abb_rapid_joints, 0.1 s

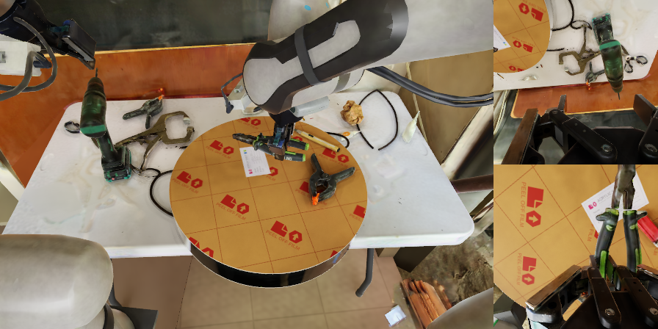R joints 23 -5 12 -138 2 132 138, 389 -29 172, -2 1 -100, 96 -26 -2, 17. L joints 5 -62 6 -158 1 127 8, 354 361 396, 50 0 -87, -2 100 -1, 88. Camera -116 -4 694, 66 7 -75, 10 -100 -1
T_ROB_R: MoveAbsJ [23.0,-5.2,11.7,-138.1,2.5,132.3,138.2], vmax, fine, tool0;
T_ROB_R: g_MoveTo 17.4;
T_ROB_L: MoveAbsJ [4.7,-62.1,6.1,-158.3,0.9,126.6,7.6], vmax, fine, tool0;
T_ROB_L: g_MoveTo 87.9;

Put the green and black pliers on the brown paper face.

T_ROB_R: MoveAbsJ [22.7,-1.1,11.8,-138.1,-0.1,136.5,141.6], vmax, fine, tool0;
T_ROB_R: g_MoveTo 0.0;
T_ROB_L: g_MoveTo 88.0;
